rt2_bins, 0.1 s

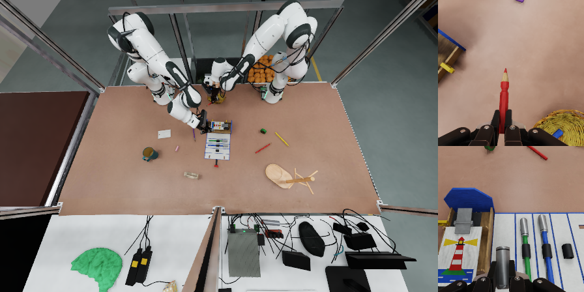R 402 -52 131, 3 61 -79, 100 -5 0, 17. L 124 -38 117, 12 -21 -97, -85 -52 0, 10. Camera 859 38 1039, -33 -2 -94, 0 100 -2

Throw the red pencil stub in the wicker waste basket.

0 128 128 128 128 128 128 255 118 131 127 127 127 137 255
